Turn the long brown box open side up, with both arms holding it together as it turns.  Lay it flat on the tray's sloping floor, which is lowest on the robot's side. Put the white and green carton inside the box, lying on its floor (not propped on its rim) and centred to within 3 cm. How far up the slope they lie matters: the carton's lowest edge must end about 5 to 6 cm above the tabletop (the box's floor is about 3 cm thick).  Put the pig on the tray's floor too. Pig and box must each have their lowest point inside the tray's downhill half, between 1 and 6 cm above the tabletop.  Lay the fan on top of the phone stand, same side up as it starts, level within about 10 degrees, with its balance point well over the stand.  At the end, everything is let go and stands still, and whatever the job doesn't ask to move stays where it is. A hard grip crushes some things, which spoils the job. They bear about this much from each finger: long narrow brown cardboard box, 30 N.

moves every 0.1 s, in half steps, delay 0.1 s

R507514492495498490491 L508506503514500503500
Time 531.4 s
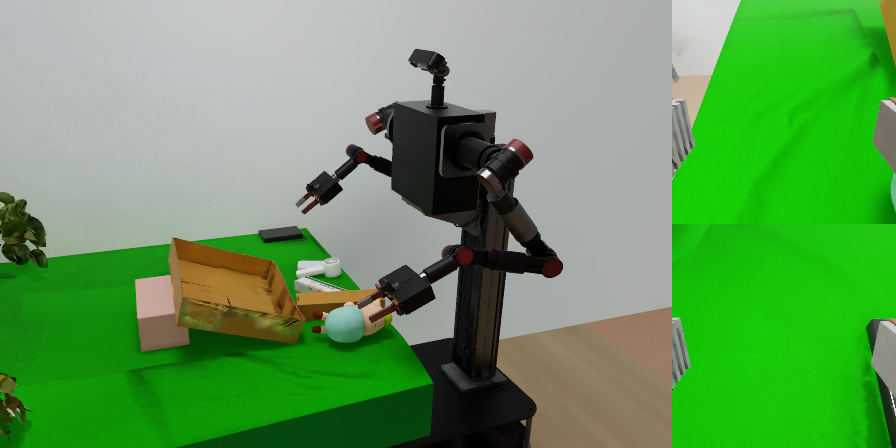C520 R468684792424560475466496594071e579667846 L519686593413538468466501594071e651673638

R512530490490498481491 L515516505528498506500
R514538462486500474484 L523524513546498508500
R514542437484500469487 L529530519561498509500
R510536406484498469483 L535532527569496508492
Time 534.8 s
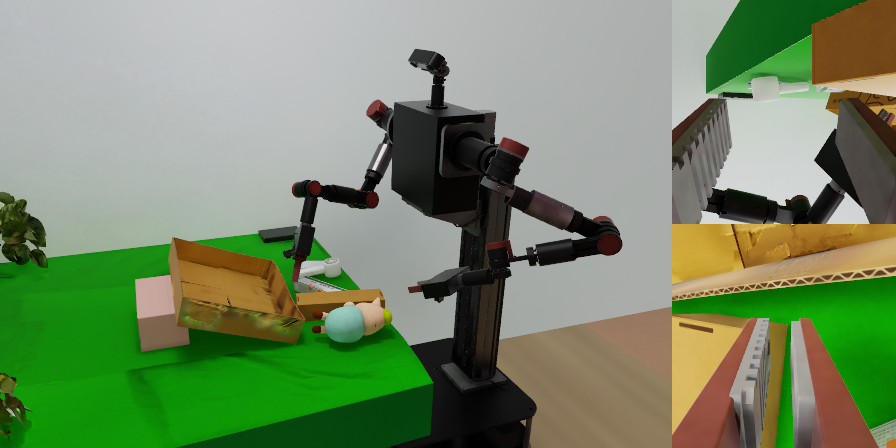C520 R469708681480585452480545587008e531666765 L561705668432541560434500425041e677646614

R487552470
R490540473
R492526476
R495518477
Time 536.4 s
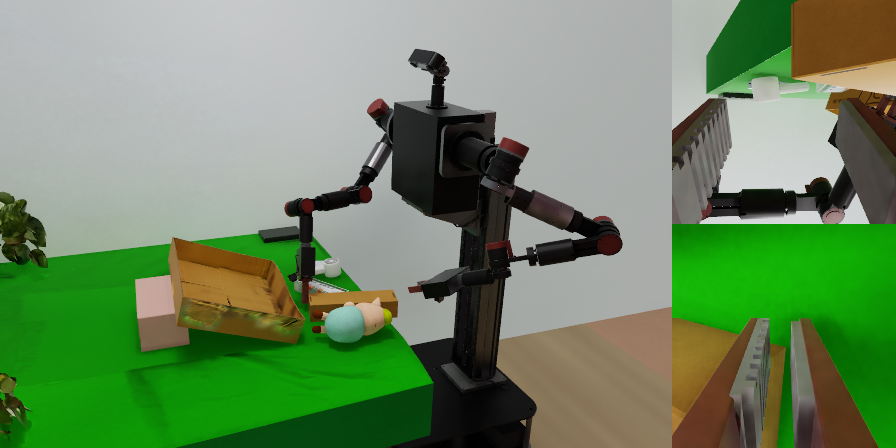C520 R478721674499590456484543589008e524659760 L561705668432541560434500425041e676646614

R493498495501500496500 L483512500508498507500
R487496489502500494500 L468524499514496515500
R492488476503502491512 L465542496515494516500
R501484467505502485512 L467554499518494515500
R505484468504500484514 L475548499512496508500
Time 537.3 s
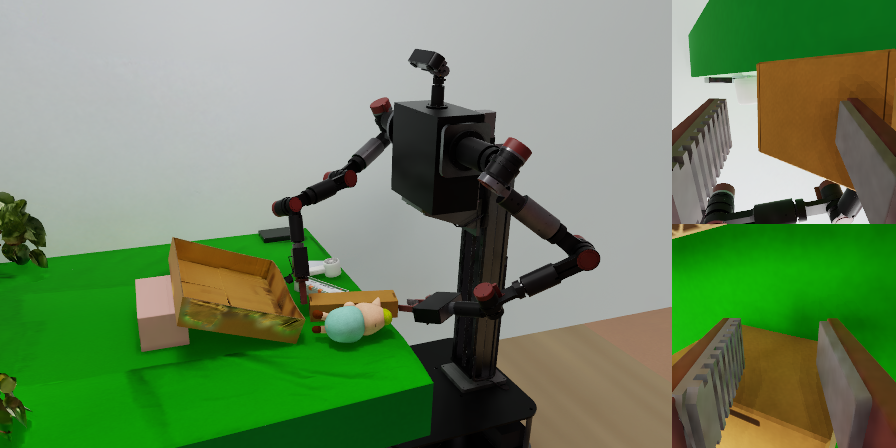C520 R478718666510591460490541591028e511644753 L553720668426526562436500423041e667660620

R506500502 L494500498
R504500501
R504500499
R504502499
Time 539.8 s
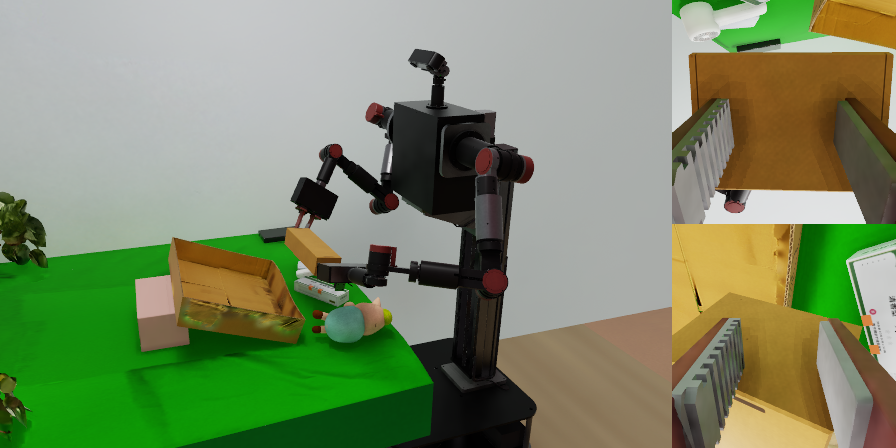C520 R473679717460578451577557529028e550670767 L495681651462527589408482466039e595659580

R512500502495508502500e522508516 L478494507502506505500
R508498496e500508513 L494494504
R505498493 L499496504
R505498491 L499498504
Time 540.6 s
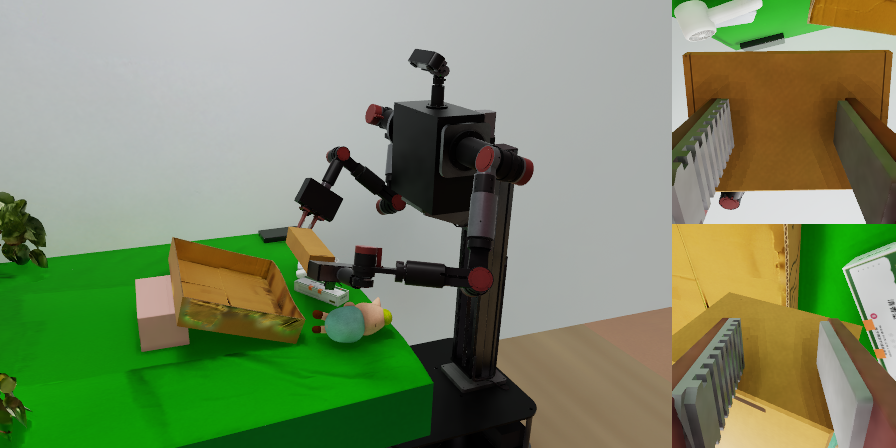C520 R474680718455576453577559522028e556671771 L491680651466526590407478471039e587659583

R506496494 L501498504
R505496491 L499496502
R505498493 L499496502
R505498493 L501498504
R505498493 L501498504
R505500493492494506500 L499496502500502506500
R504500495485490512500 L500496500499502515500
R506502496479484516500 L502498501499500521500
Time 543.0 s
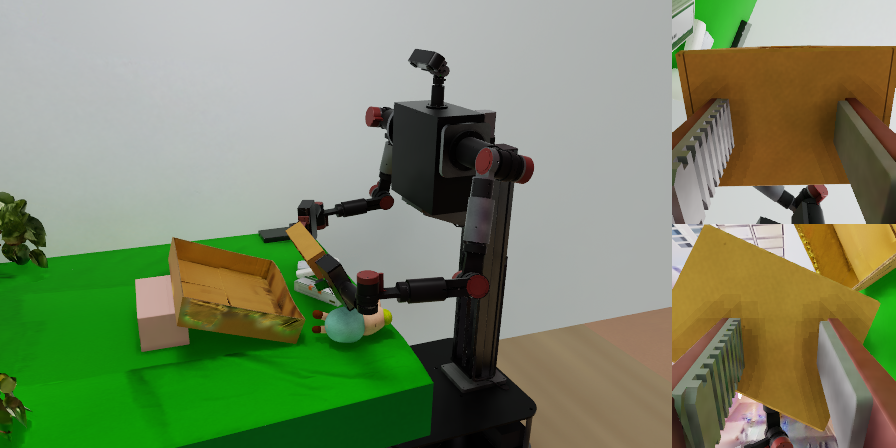C520 R473682716487501401504600501028e548682815 L491680651462505592458410487039e588669596

R501500496492474527500 L501496504494506528500
R501498496494474528500 L501496504495506526500
R499502496496472528500 L499498502495506526500
R499500496497472531500 L499498502494506528500
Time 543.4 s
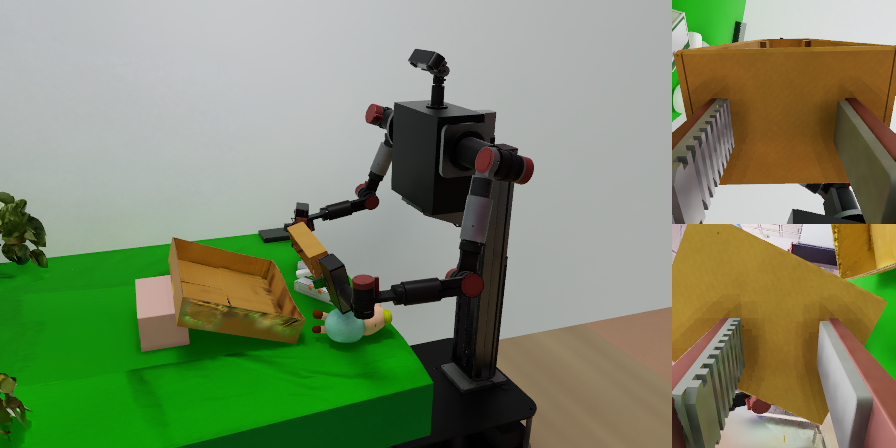C520 R472682715507496400483598494028e534681813 L491680651465502594477403493039e585668598

R499500496498476529500 L501496503494506528500
R498500495500476530500 L501496503492508527500
R497500497502476530500 L499498502492508527500
R496500499501478532500 L499496502492514529500
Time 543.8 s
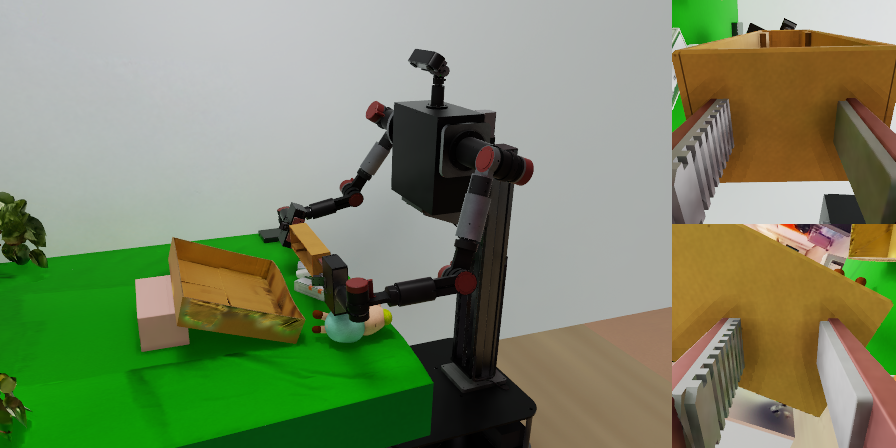C520 R472682715526498404463592488028e519677810 L491680651469501595498400500039e580666598

R498500499500478534500 L500496500489520530500
R497498497503480533500 L497496501487522529500
R497498497503482533500 L497496501488522528500
R496498499502482535500 L497496501486522527500
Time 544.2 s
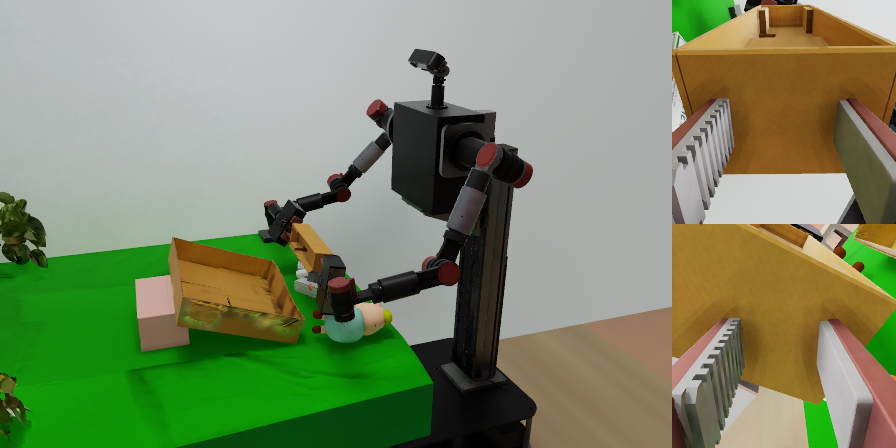C520 R472682715540508409443580482028e507671807 L492681651483504598521402507039e569659598

R496498501505484534500 L498496499484522528500
R496496501507486534500 L498496499482522527500
R496496499506486536500 L498494499482520527500
R496496499508486537500 L498494499482520527500
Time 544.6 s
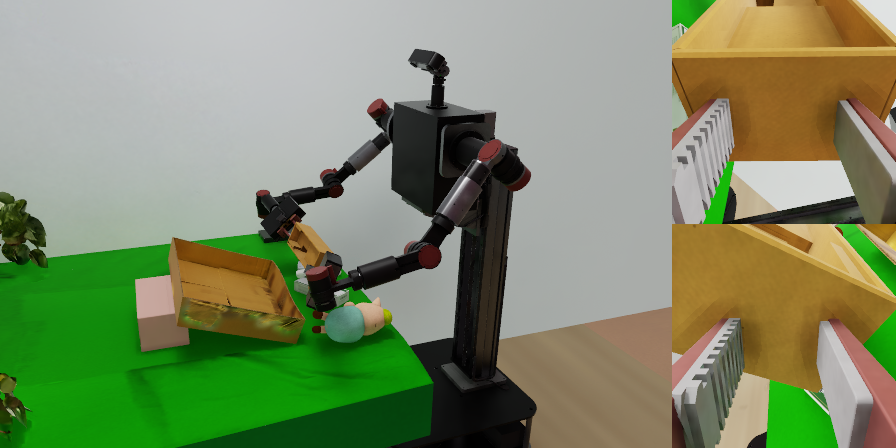C520 R472682715547523415426563477028e501667807 L492681650498515599543411514039e557648598

R498498499509488535500 L497496501480518527500
R496498499509488535500 L497494501478518526500
R496496499511490536500 L499496502478518526500
R496494499511492536500 L497496501478516526500
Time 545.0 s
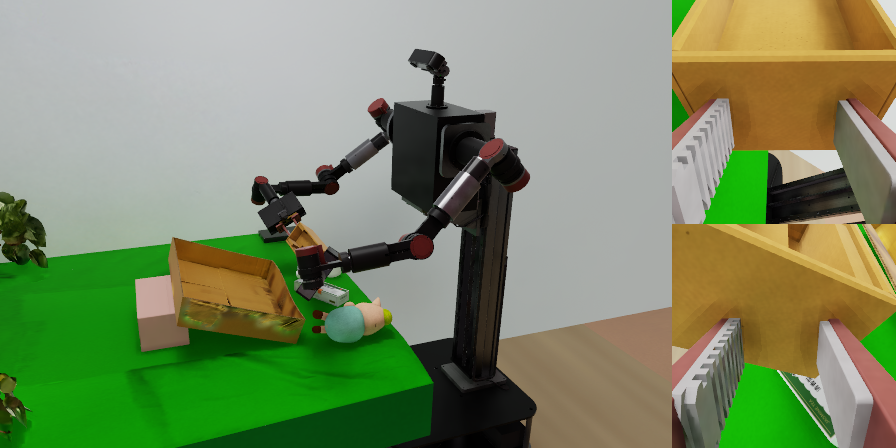C520 R471682715546542421414543473028e497664807 L492680650507531595561423520039e553643597

R496496499511494536500 L497498501477516528500
R499496497510494538500 L499498502475514527500
R499494497511496536500 L499496502476514525500
R498494499511498536500 L500498500474512525500e508514501
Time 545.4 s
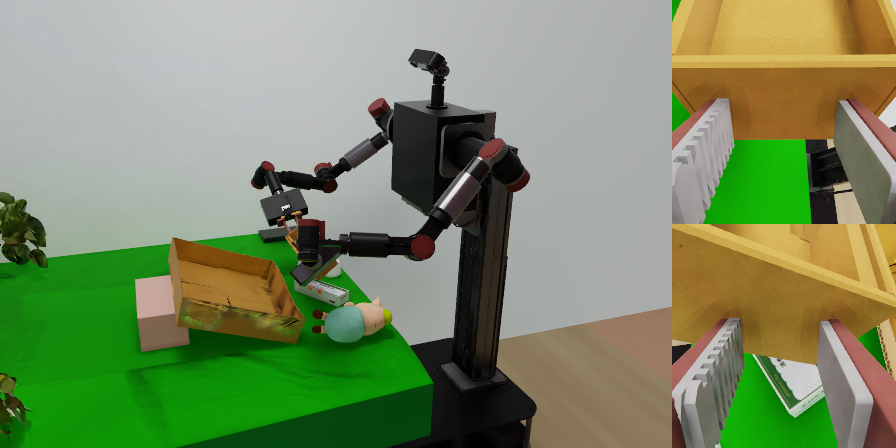C520 R470682715535560428407520470028e495663809 L492680650510550586577441525039e554643596

R498494499511498536500 L499496502473512527500e510516501
R499494497512500536500 L501498503473510527500
R499494497512502538500 L499498502472510526500
R501494498510502538500 L499498502472508524500
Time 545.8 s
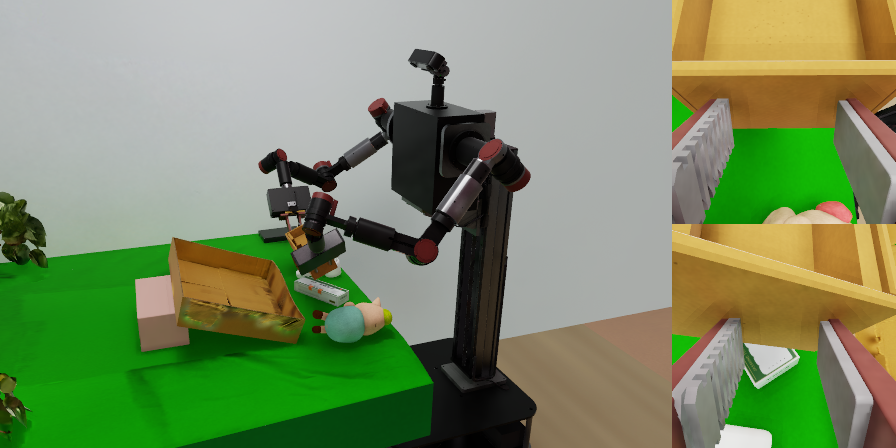C520 R470681715514575435405493470028e495662811 L492679649504570571589466529039e556645595

R501494498511502536500 L501496504472506526500
R501494498511504536500 L501498504472506524500
R501494496509506535500 L501498503472504524500
R501494496505504521500 L501498504484502515500
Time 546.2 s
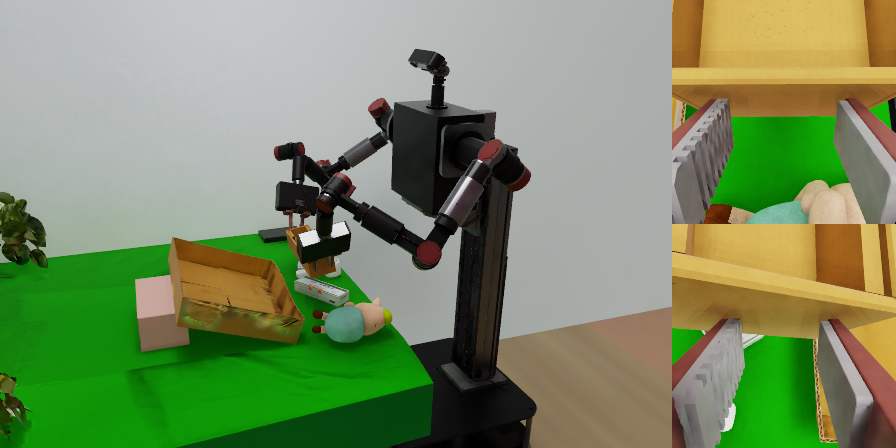C520 R469680716491581442409470471028e494662811 L492679649492584554595489531039e558647593

R503494497505504521500 L501500504484502515500
R503494497506508530500 L501498504475502521500
R503496497503506520500 L501498504482502515500
R503496497503504516500 L501498504488500510500
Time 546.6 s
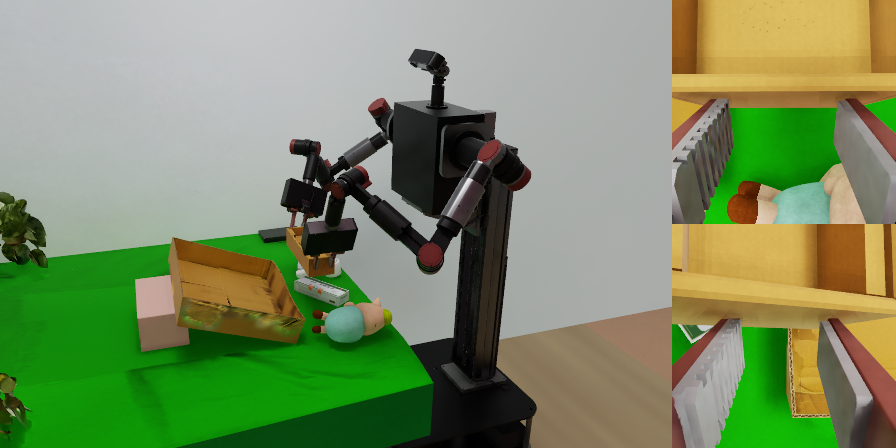C520 R469680716477581446414458473028e495663811 L492679649484589543595502531039e559648593

R503496497505506523500 L501498504482500515500
R504496495502504513500 L501498504488500510500
R504498495 L501498504
R504498495 L498498506
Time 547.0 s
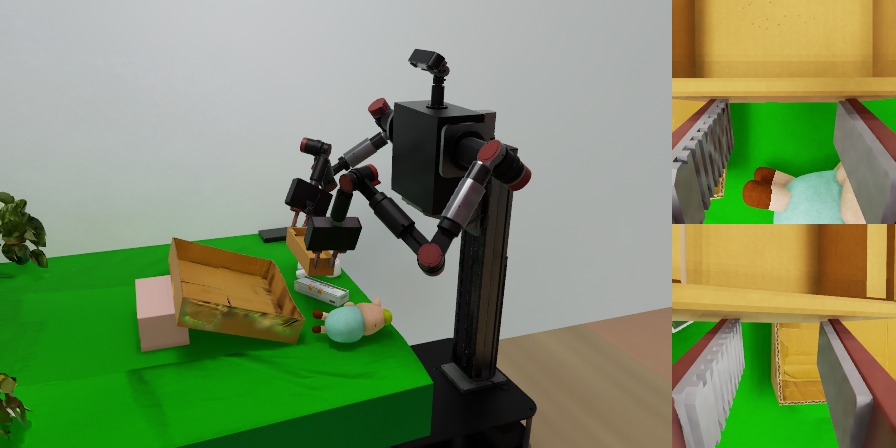C520 R469680716467579449418449474028e495663810 L492679649477591534595512530039e559648593

R502498494 L498498506
R501498496 L501498504
R503498497 L501498504
R504498495 L500498506
R504498495 L500498506
R503496497 L499498504
R501496496 L499498504
R501498496 L500498506
R503498497 L500498506
R487498493499500502500 L484498503
R471498492501502504500 L468498501501502504500
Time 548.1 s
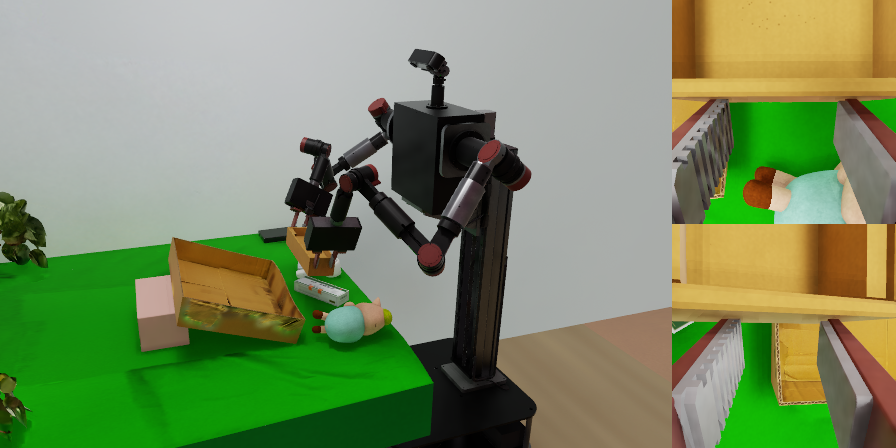C520 R469680716467579449418449474028e495663809 L491679649478591534595512530039e559648593

R446496489502504507500 L442496501499502508500
R430496488505506510500 L426498499497500509500
R409496487507510517500 L408496497493500513500
R397494484510512520500 L393496496493500514500
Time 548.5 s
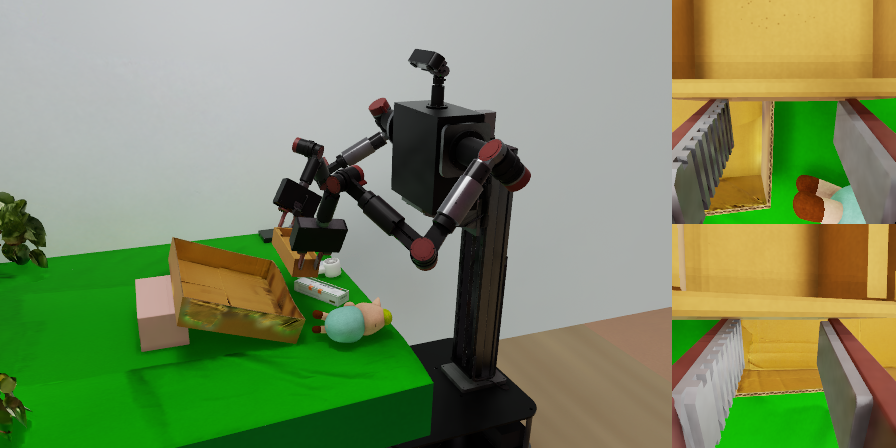C520 R456679714459578453421444475028e492660807 L478679647473591531594518530039e554645596

R395512484511516523500e500494458 L391516497492500516500
R400532483512518526500e514508454 L395534496489500517500
R418558485512516521500 L410558497490500516500
R428572487510514519500 L422572499493500514500
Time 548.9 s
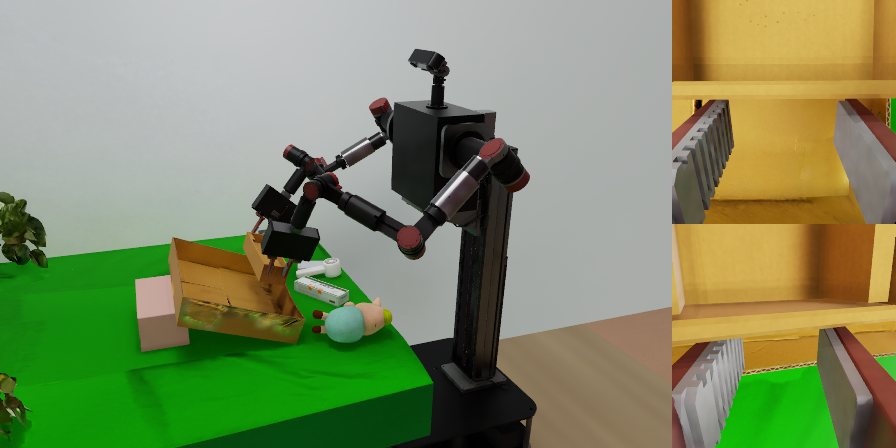C520 R434684712441573467429433478028e491659800 L456685645462589524591531529039e547641603

R455580488506508508500 L453580502497500508500
R480580491e531526492 L475580504
R494566494e530526498 L490566505
R502550494 L497550508
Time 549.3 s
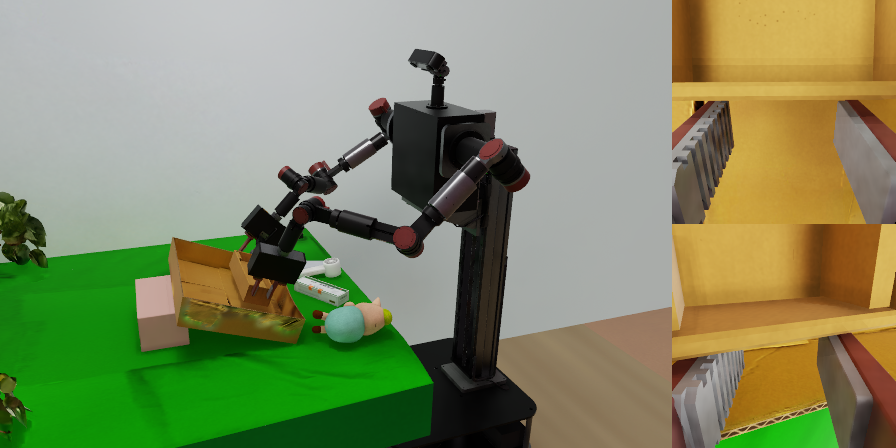C520 R425701711435571473432430478028e495662797 L447701644458588521589536529039e546643609

R504534495 L500534506
R504526495 L500526506
R502512494 L500512506
R503502492 L500500506
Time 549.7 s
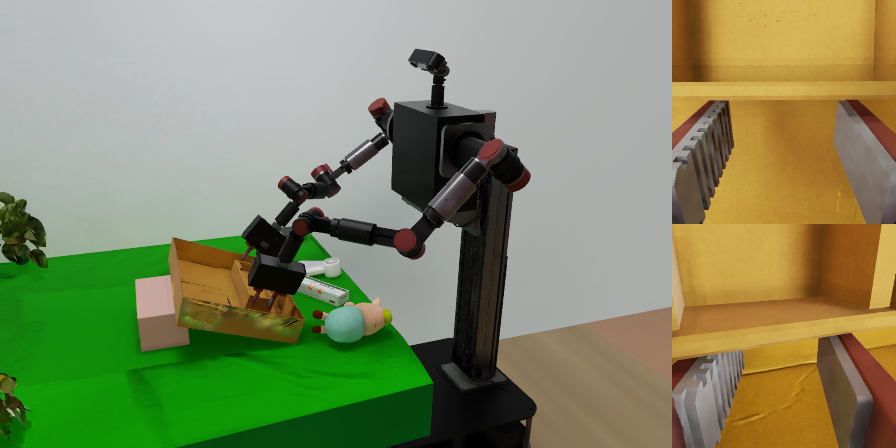C520 R424708712435571473432430478028e498664797 L447708644458588521589536528039e547645611

R503498492 L500498506
R504498495 L500498506
R504498495 L498498506
R502498494 L498498506
R502498494 L500498506
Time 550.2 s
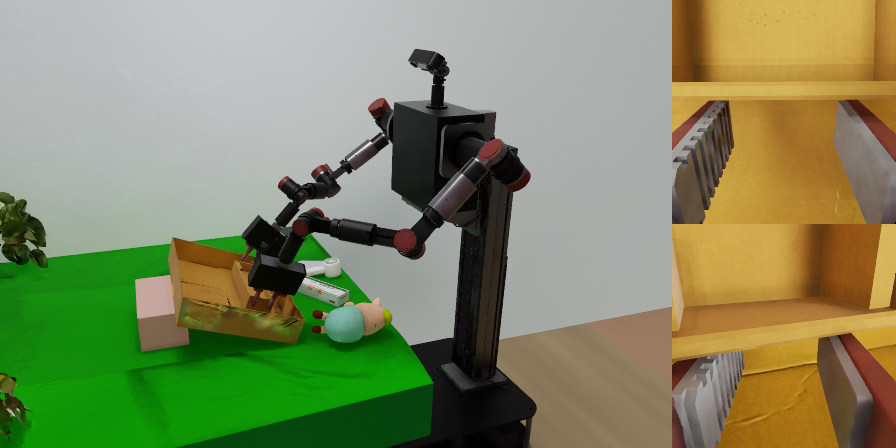C520 R424708712435571473432430478028e498664797 L447708644458588521589536528039e547645611

R505498493 L500498506
R503498497 L499500502
R501500503 L501498498
R499498510 L504496489
R495494515 L507496479
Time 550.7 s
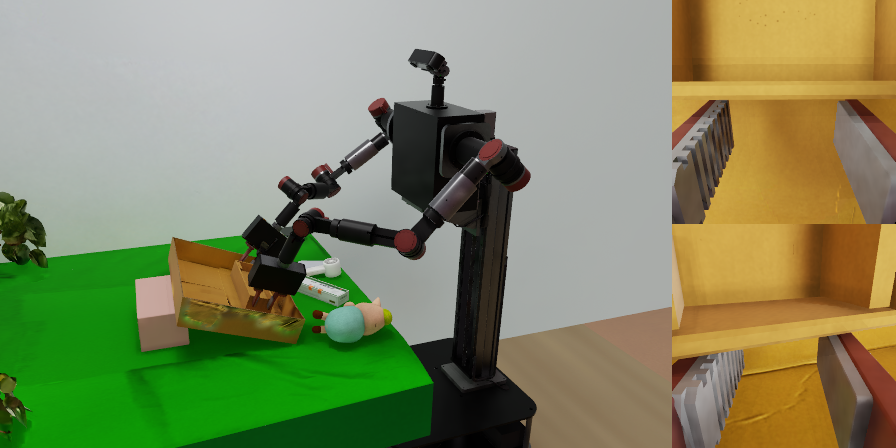C520 R425708712435571472432430478028e498664798 L447708644458588522589536528039e547645610

R499472510 L507478486
R502452505 L505458493
R516424502499496496500 L506432496
R527404501501494492500 L508414494500496500500
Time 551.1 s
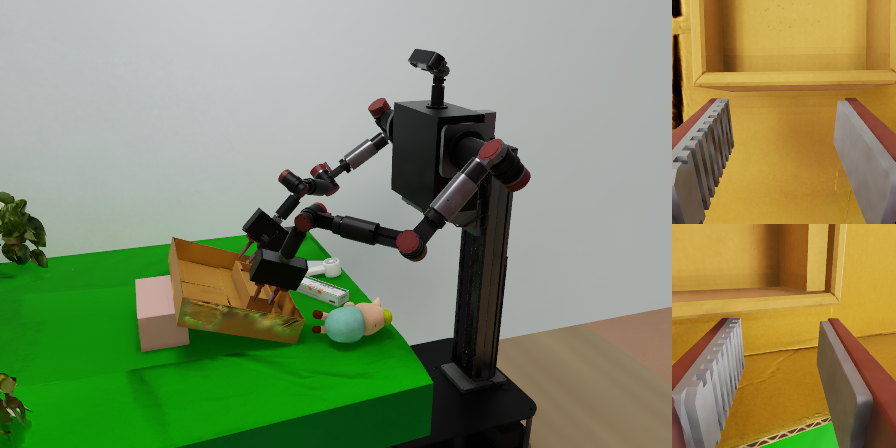C520 R427698713437572470431431478028e495662799 L449699643458588523589536527039e549645606

R573444492506476466513 L543424486508472496500
R618490485512458443513e485478471 L578440477515450495500
R634516482508450435517e498486465 L601480466519436494500
R635532478505448432512 L607506468523430495500
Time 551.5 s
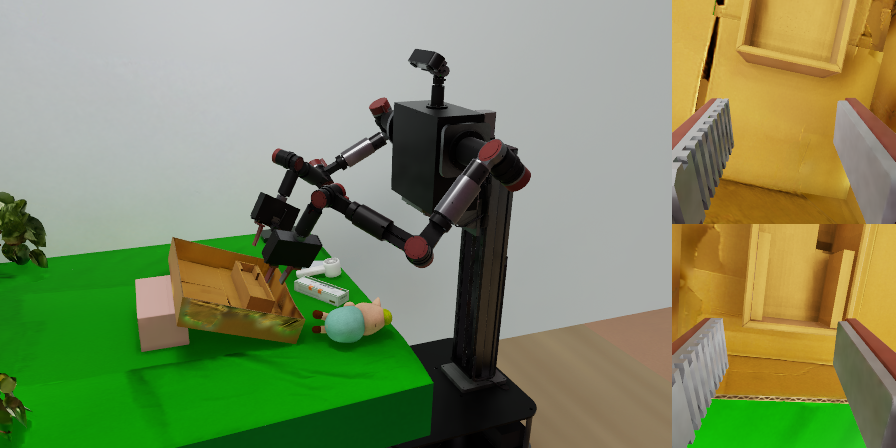C520 R444691711467588465422454458045e491658795 L460686640454587519579530554039e555648601

R635534480501450432516 L614516467523428495500
R631530479498452435511 L613514468524428498500e593584525
R605524485497460448511 L610514472525432501506e595580536
R583518487496468458507 L608514473527434501506
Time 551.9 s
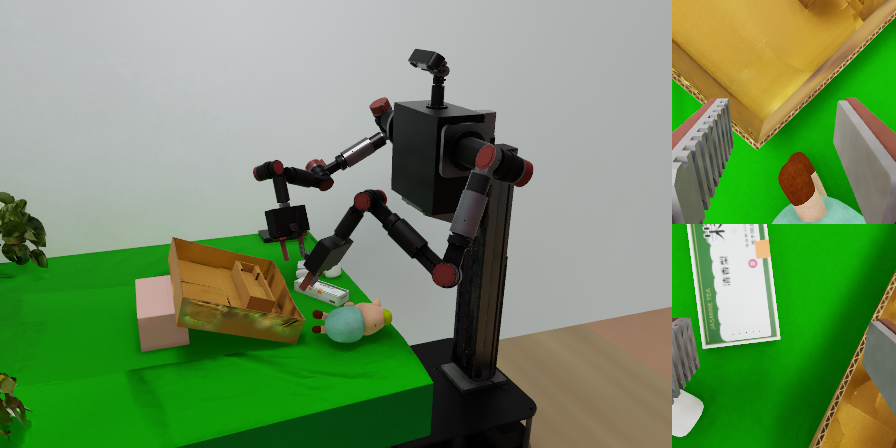C520 R472699707525590465430491429065e491655788 L483688633448585508539515591041e573665602

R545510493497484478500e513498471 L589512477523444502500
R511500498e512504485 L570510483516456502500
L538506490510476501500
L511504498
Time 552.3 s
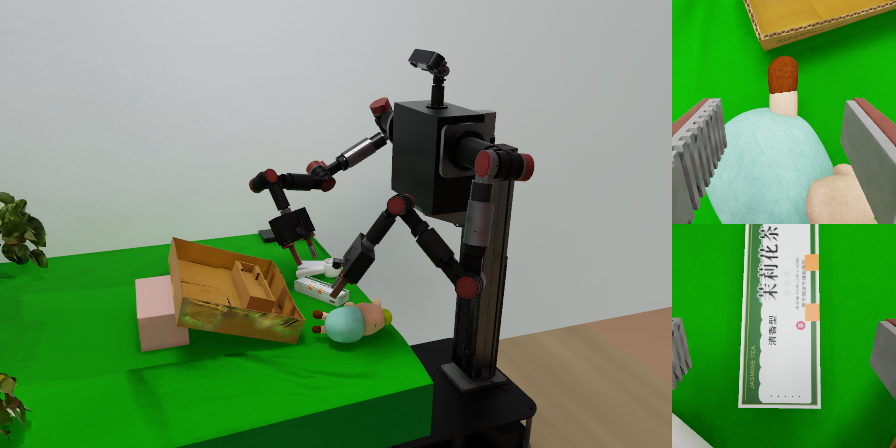C520 R480700706541585466437499422070e493654783 L500690628445584501502500600045e588675609

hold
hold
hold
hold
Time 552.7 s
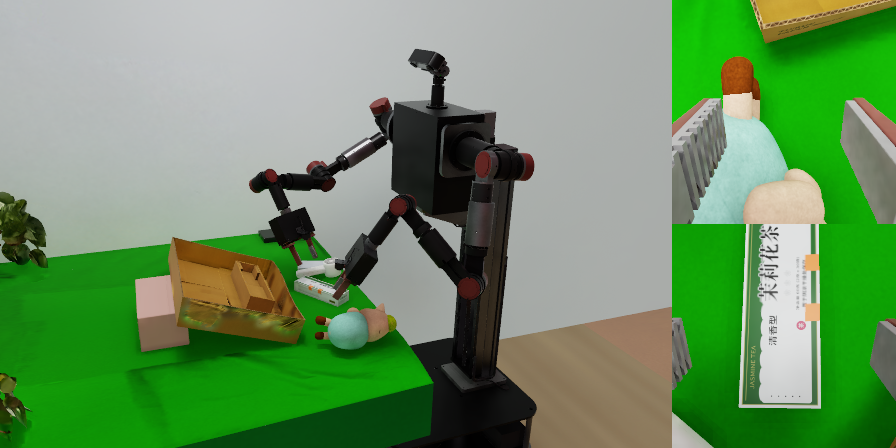C520 R480700706541585466437499422070e493654783 L501690628445584501500499600045e590676609

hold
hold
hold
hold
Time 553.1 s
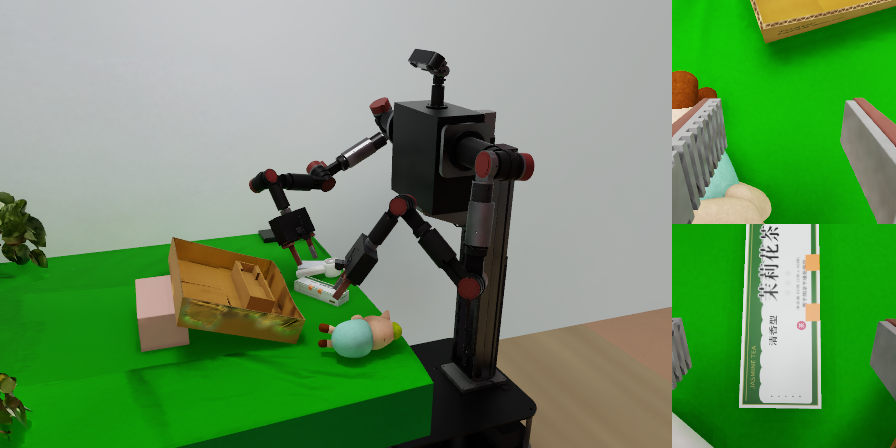C520 R480700706541585466437499422070e493654782 L501690628445584501500499600045e590676609

R509518493 L500504481
R515534486 L503510461500502500500
R528554480 L505522434
R535568474 L504530417
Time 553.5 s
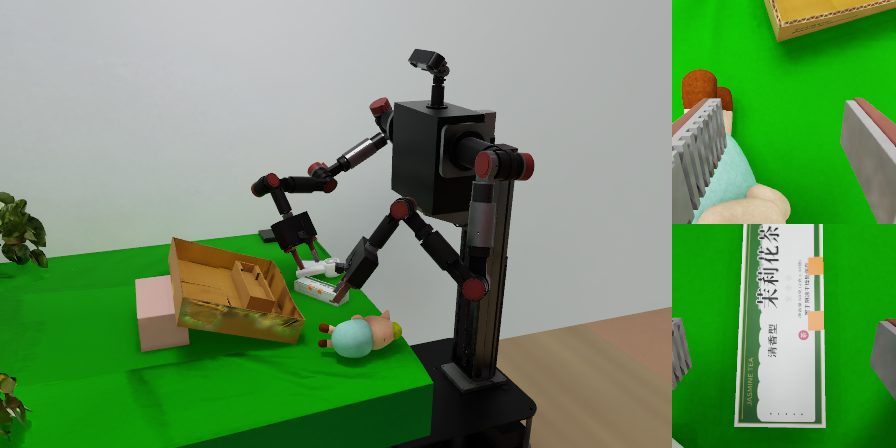C520 R483706703541585466437499422070e496656781 L501692620445583502502499600045e594675605

R534566476 L489546435498502499500
R529556479 L475560457
R521540484 L469560480
R515528488 L468554495
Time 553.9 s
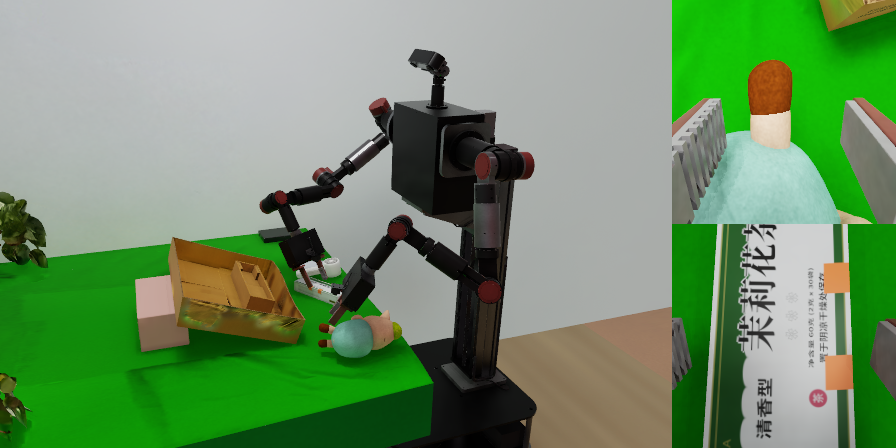C520 R488717699541585466437500422070e500659780 L498702610445584501503500600045e599674600

R506514494 L474540501
R503504499 L483528500
R500500500500500500460 L491512501500500500460
R500500500500500500460 L497502501500500500460
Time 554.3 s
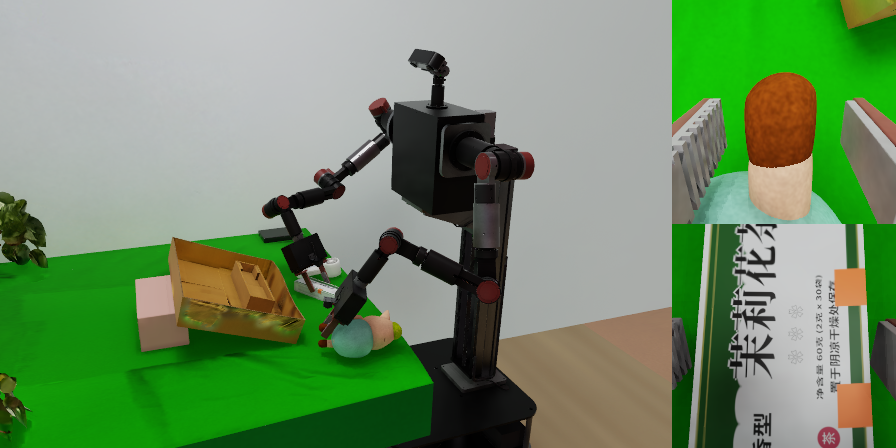C520 R490720698542584466437500422060e502660779 L493710609445584501502500600036e599675602

R500500500500500500460 L500500500500500500465
R500500500500500500460 L500500500500500500477
R500500500500500500460 L500500500500500500483
R500500500500500500460 L500500500500500500484
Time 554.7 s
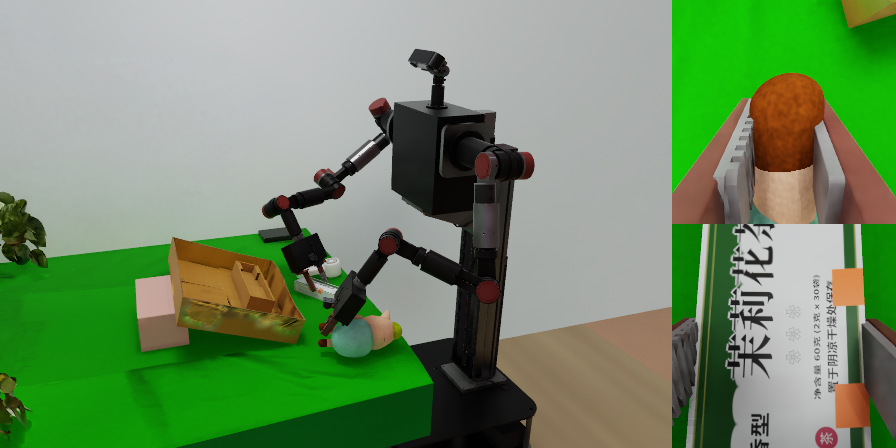C520 R490720698542584466437500422056e502660779 L493710609445584501502500600017e599675602

L500500500500500500485
L500500500500500500485
hold
hold
hold
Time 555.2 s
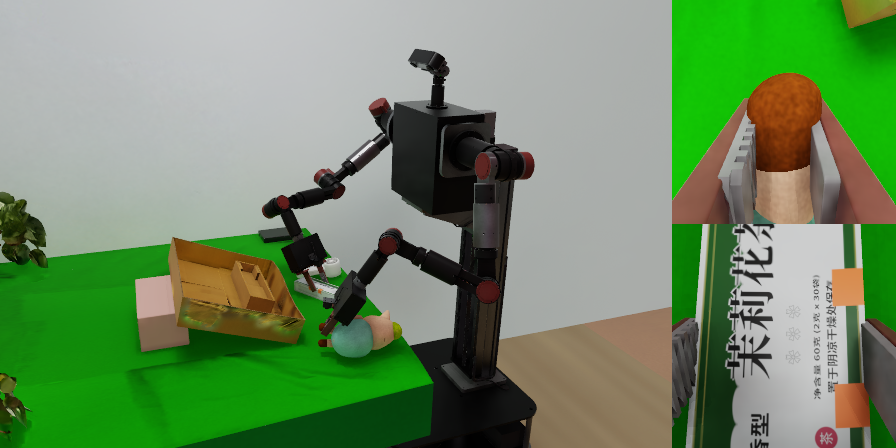C520 R490720698542584466437500422055e501660779 L493710609445584501502500600015e598675602

hold
R500476500 L491478501
R500454500 L484456503
R498428499 L473428505
R498408499 L467410509
R476400489497508508490 L448402513499502504490
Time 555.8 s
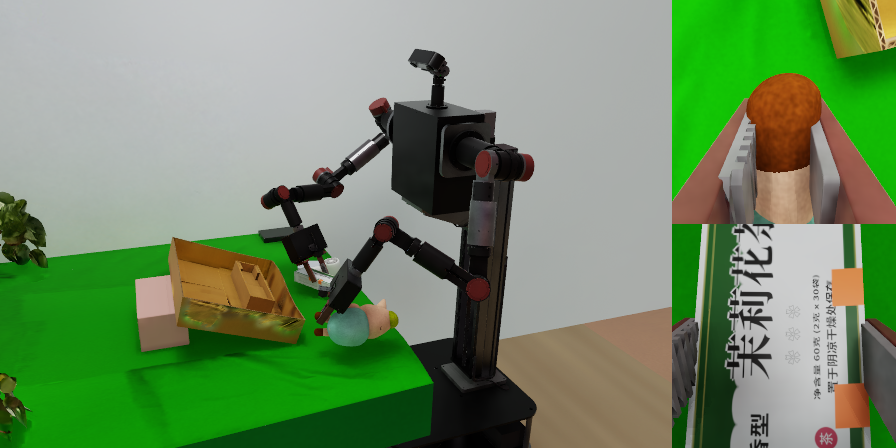C520 R490709698541585467437500422055e500658779 L489699610446584501502500600015e590672601

R456402480496516511490 L437404516499502508490
R422426463491528518490 L413418524496506516490
R396448452487538523490 L394434530494508521490
R385464448485542524490e500490487 L382446534493510525490
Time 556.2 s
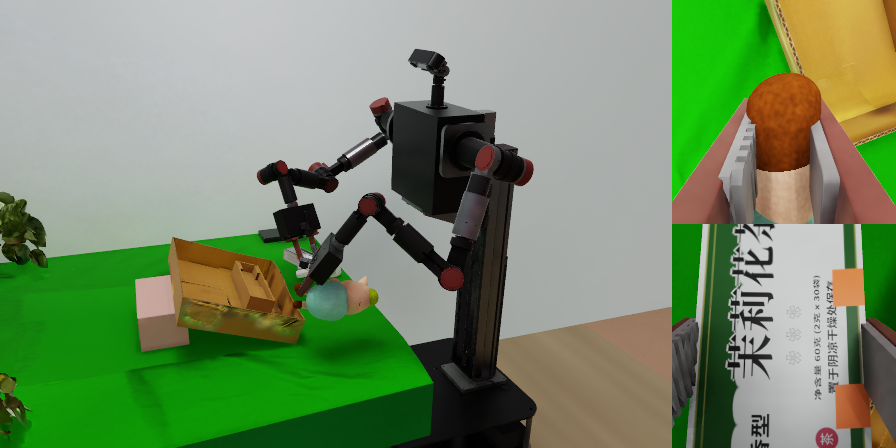C520 R478691692527587457426490433055e495653777 L474681615439579502505502600015e574665602

R383470447484542526490e509496482 L376456536491510526490
R394484451484538522490 L376460536491510526490
R402494454485534518490 L376460536490510528490
R429518468490522511490 L376460536490508528490
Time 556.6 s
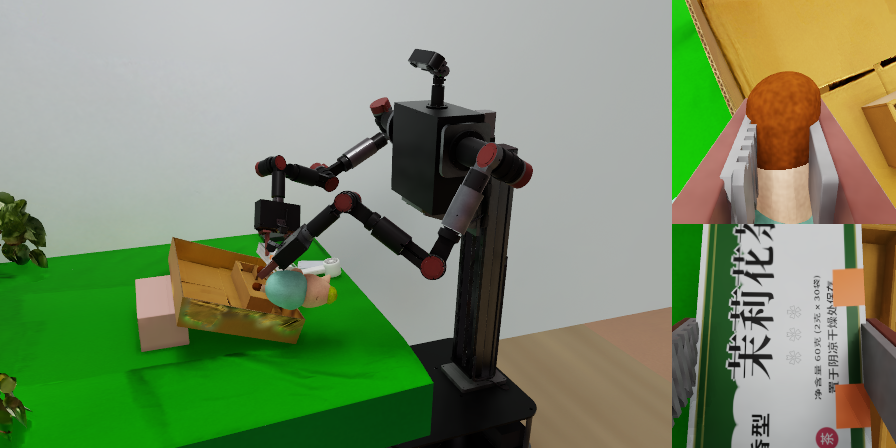C520 R451687681494582443413468464055e496652775 L444671623423564502512512599014e561659608

R452536479494512506490 L376460538490508528490
R470542489497506501490 L383470535491508526490
R483540494 L392482529492508523490
R492522497 L417512517495504515490
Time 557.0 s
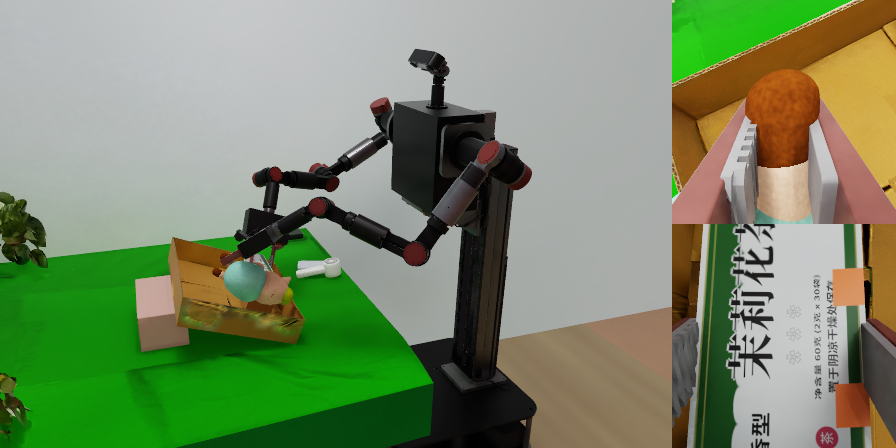C520 R443695678488580442412465469055e496652774 L419667630413549502515521597014e552653615

R498506499e510502491 L442538507497502509490
Re512502490 L465554498
L477554494
L484538496
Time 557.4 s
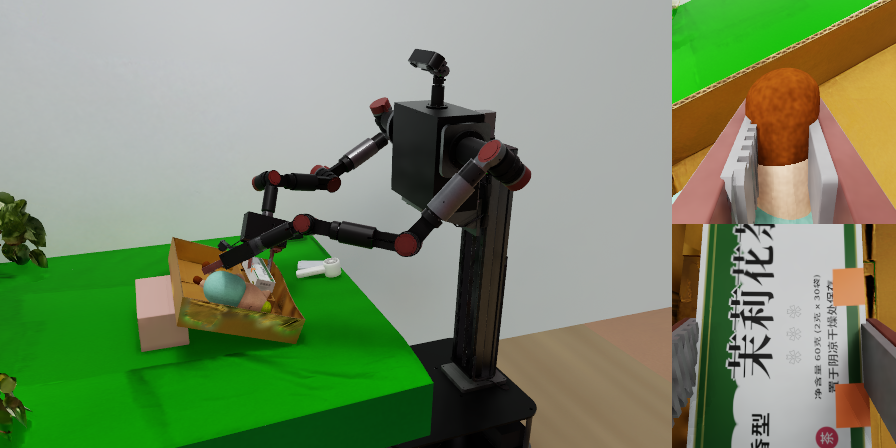C520 R443695677488580441412465470055e498652773 L410677630411546502515524596014e548650620

L488526498
L494512500
hold
hold
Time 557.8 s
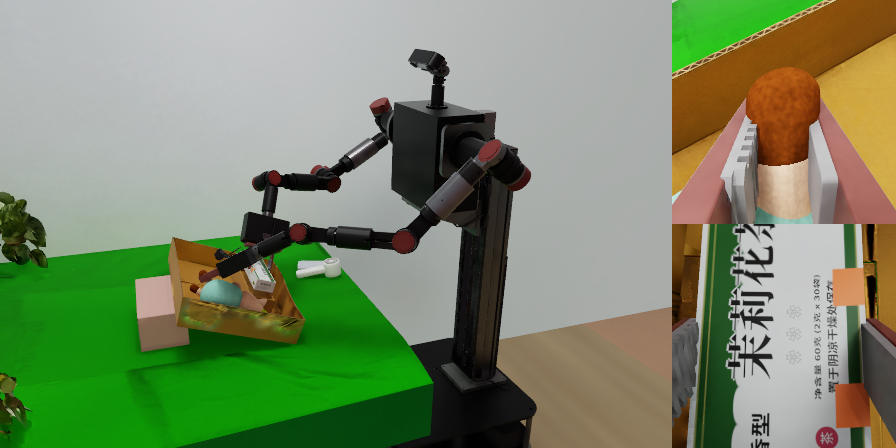C520 R443695677488580441412464470055e498652773 L409680630411546502515524596014e547649621

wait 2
R497502501 L500500500500500500529
R496502501 L500500500500500500529
R494508500 L500500500500500500522
R494514498 L500498500500500500510
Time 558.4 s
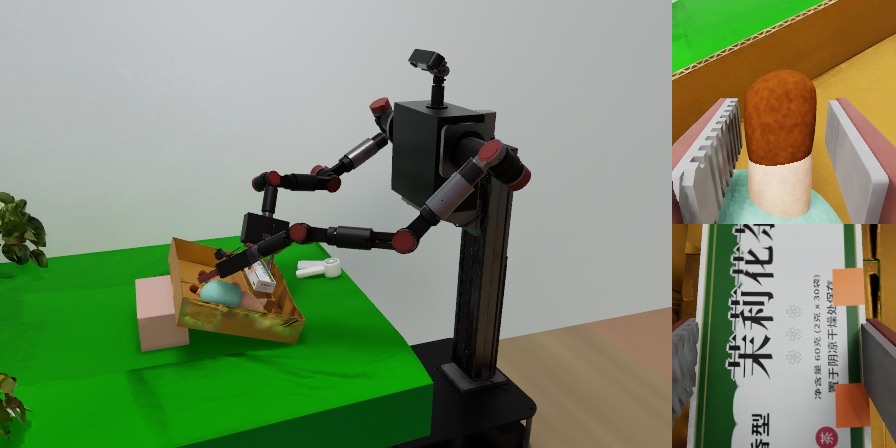C520 R443696678489580441412465469055e498652773 L409680630411546502515524596037e547649621

R494516498
R494516498
R494514498
R494514498
